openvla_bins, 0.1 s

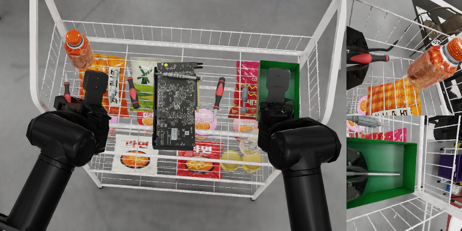R 282 -39 1159, 28 -30 91, 96 12 -26, 6. L -280 -42 1158, -44 -33 83, 86 9 50, 18. Camera 1090, 0 -35 -94

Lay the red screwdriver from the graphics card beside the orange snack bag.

126 130 125 128 127 128 53 129 129 124 128 128 128 87
